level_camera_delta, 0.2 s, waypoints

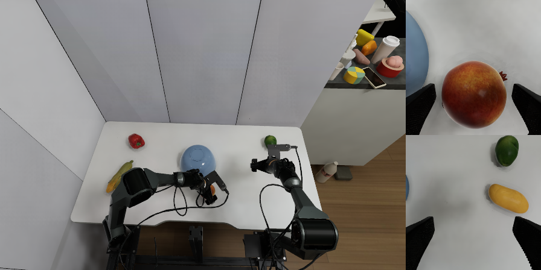R 280 911 467, -3 85 52, 100 3 0, 99. L 20 1042 392, 26 96 15, 51 0 -86, 99. Camera 1091, 0 82 57, 100 0 0

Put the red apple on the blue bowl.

R500500500500500500501 L501508502499499500459
